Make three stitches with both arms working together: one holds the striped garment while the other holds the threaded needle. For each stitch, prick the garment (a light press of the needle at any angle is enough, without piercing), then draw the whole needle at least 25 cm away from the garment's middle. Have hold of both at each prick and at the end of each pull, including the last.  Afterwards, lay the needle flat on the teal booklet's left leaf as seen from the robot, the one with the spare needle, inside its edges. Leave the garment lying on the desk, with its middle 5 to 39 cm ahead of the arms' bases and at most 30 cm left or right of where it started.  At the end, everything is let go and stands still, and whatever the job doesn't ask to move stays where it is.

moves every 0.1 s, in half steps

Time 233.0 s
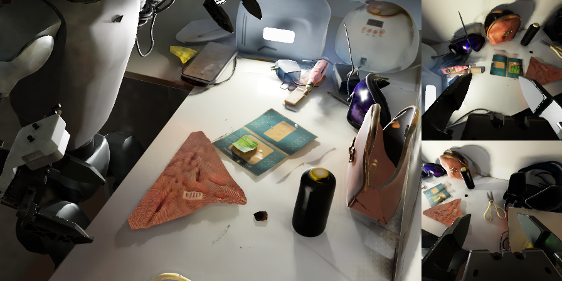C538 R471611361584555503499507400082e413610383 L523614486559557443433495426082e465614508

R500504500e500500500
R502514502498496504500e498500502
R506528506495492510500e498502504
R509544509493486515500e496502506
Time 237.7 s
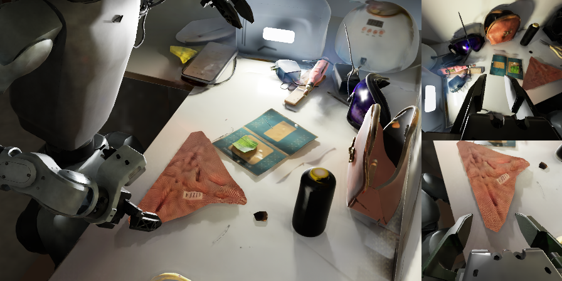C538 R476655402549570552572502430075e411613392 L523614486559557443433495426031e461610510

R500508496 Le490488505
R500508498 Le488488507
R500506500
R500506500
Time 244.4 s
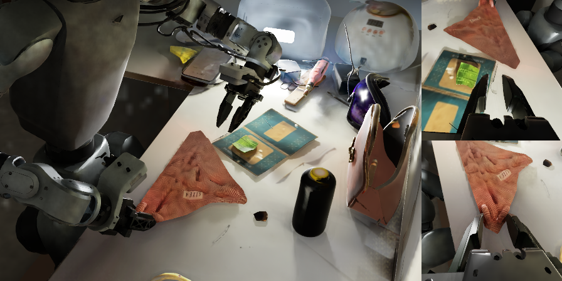C538 R476658402549569553573501432037e412614392 L508654456451564441423500563021e493611503

L492508501502520502492e527490488
L490508501500518502495
L490506499498510504500
L494504500
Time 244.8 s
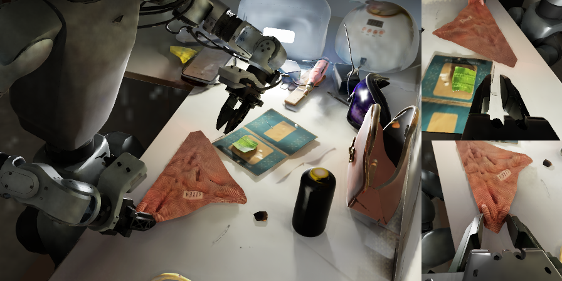C538 R476658402549569553573501432037e412614392 L507655456445564446429499571014e497610501

hold
hold
hold
hold
hold
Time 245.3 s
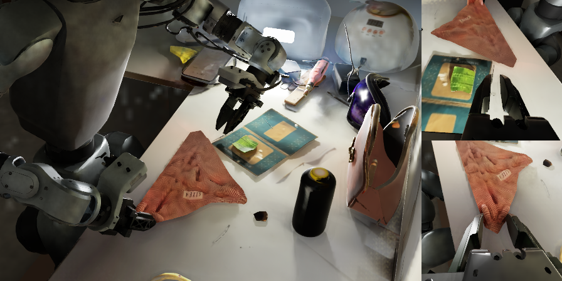C538 R476658402549569553573501432037e412614392 L507656457445563446430499571014e497610501

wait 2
L498500500
L498502502
L496502502
L498506502e508486503
L498508502e512484501
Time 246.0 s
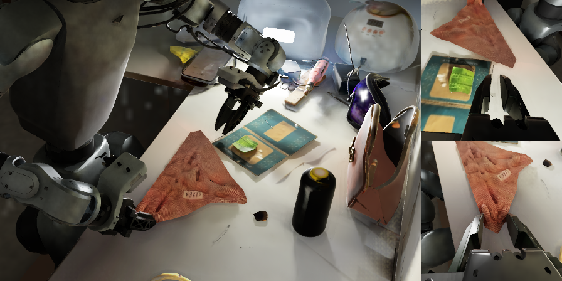C538 R476658402549569553573501432037e412614392 L506656457444563446430499571014e497610501

L498510504
L496508502
L500508504
L500500500500500500500
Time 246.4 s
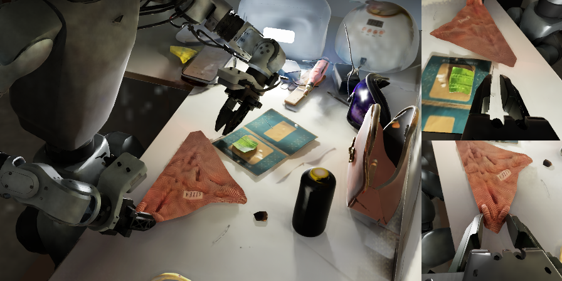C538 R476658402549569553573501432037e412614392 L506656456444563446430500572014e498609501

hold
hold
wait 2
L500500502
L498498504
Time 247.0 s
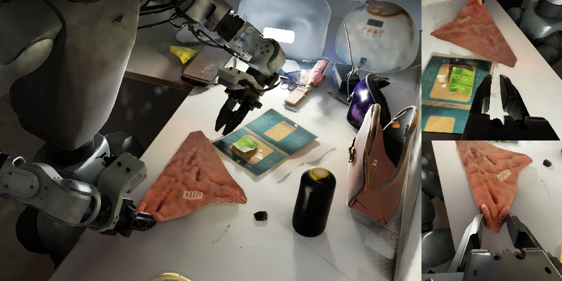C538 R476658402549569553573501432037e412614392 L506656456444563446430500572014e498608501

L496498504
L496498504
L498498502e508484503
L500500502e510484501
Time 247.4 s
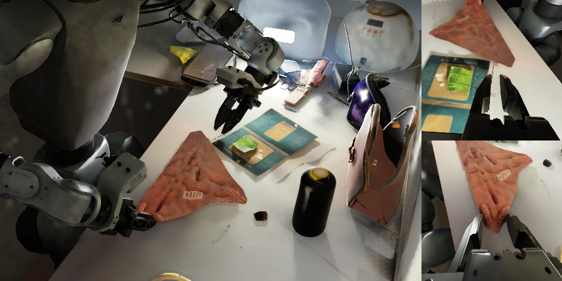C538 R476658402549569553573501432037e412614392 L506656457445563446430500571014e498607502

hold
L496506500
L502506500
L502508500
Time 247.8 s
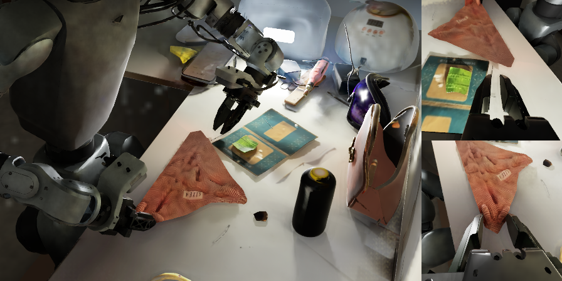C538 R476658402549569553573501432037e412614392 L506656457444562445430501572014e499606502

L502510500
L500500500
L500500500500500500500
L500498502
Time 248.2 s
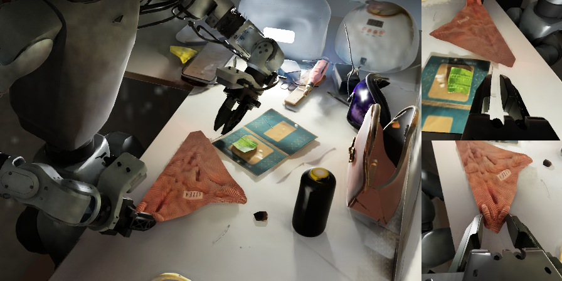C538 R476658402549569553573501432037e412614392 L506656457445562445430501572014e499606502

hold
hold
L500504500
L500506500
L500508500
